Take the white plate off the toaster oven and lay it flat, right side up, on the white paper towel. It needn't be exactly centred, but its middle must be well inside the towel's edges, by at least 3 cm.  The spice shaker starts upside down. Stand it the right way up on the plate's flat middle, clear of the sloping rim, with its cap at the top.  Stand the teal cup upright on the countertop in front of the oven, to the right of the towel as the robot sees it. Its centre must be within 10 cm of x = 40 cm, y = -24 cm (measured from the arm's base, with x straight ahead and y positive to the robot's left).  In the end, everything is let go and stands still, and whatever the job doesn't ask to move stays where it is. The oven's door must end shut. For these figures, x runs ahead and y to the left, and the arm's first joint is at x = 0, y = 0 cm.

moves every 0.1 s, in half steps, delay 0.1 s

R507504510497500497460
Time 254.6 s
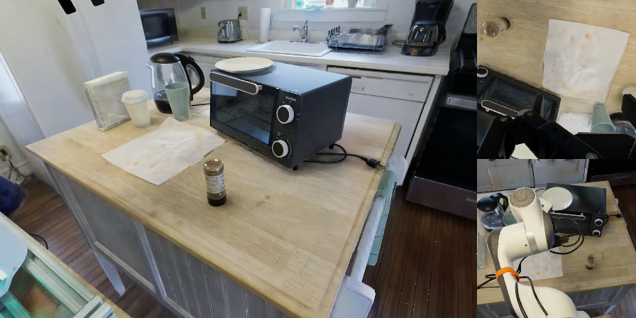C532 R422505398521597512412513546088e351448284

R513508520495502494460
R527516545489504485460
R543522569483506478460
R546520572483506478460
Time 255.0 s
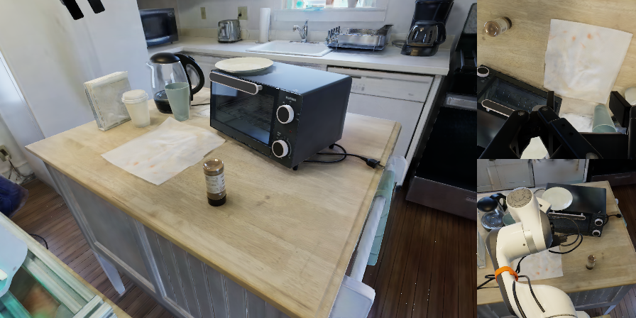C532 R423507401525596508413519546056e352446288

R552522582483506478464
R559522589481506476473
R564522595480508475483
R551516578485506481492
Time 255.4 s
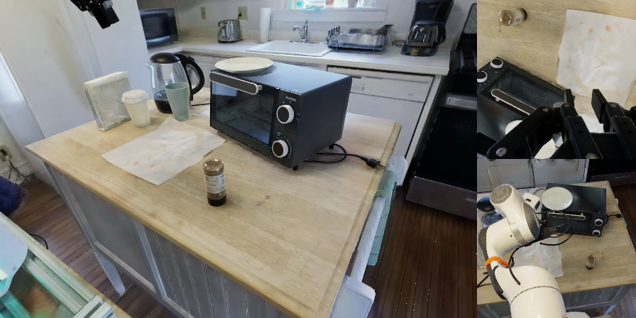C532 R428510409535594500416531545023e355440299

R551518583485506481500
R555518585484506479500
R559520592483506475500
R546518577487506482500
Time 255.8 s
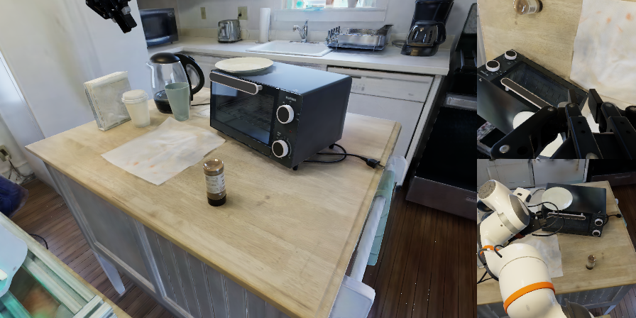C532 R436514420546588490422546543019e362435315

R545522580485506484500
R550520582483508481500
R555518588480508475500
R543516572484508482500
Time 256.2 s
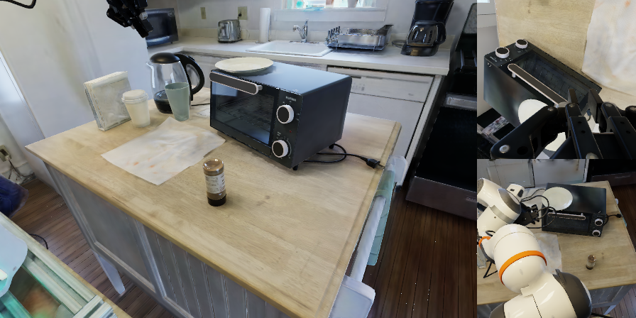C532 R442517430555582483428557540019e370434329

R544520576484508482500
R548518578483510481500
R552518585481510476500
R555524593481510476500
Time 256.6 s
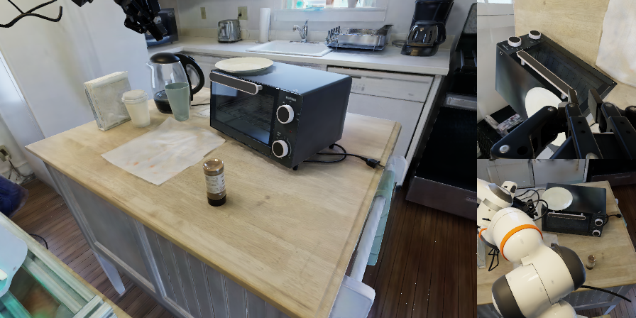C532 R448520439563574475435567536019e381436343

R556530598481510476500
R554532599481512476500
R540524577485510484500
R543526574487510485500
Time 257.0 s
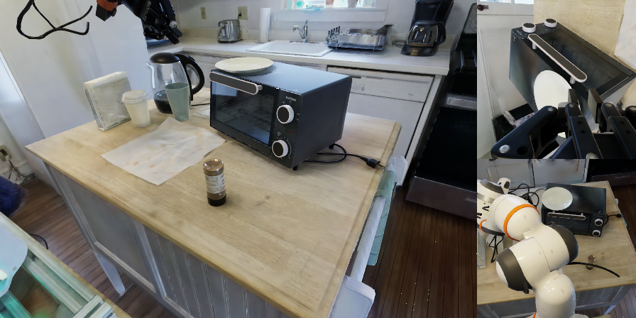C532 R454524449569565468444576532019e391442357

R552524572487510482500
R559522574487510480500
R546520560488508484500
R543522553491508487500
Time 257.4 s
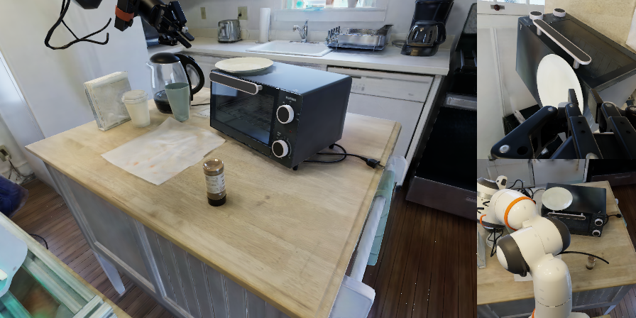C532 R460528458573557462450582527019e397451370

R539518546492508488500
R538510542492506488500
R535508536493506490500
R529506533492504491500
